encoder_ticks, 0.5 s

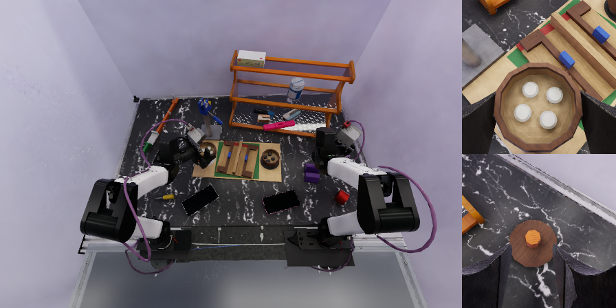R joints 3 84 35 10 52 31, 336 -409 91, 52 -77 -38, -82 -57 1, 44. L joints -11 81 32 25 36 16, 343 142 104, 60 -72 -35, -77 -64 -1, 80. Camera -117 18 845, 51 3 -86, 0 -100 -4
2080,2999,2448,2166,2642,2398,44,1921,2974,2407,2332,2455,2234,80

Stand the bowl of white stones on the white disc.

2080,2999,2448,2166,2642,2398,45,1981,3183,2404,2529,2532,2272,39
